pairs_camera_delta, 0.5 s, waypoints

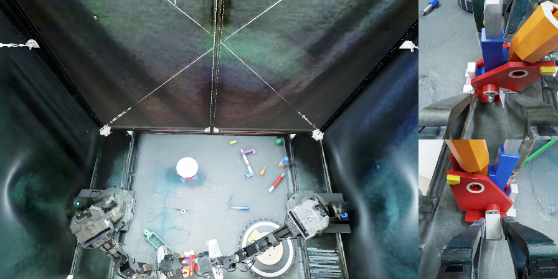R -45 524 1074, -75 33 58, -18 -94 30, 20. L -116 537 1087, 82 10 56, 18 88 -43, 29. Camera 1238, 2 -44 -90

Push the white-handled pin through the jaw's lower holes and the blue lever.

R: position x=-10 y=+8 z=+6 rotation rx=+0.5 ry=+1.5 rz=-0.1 grip=-5 | L: position x=-1 y=+0 z=+0 rotation rx=+0.0 ry=+0.2 rz=+0.2 grip=+1
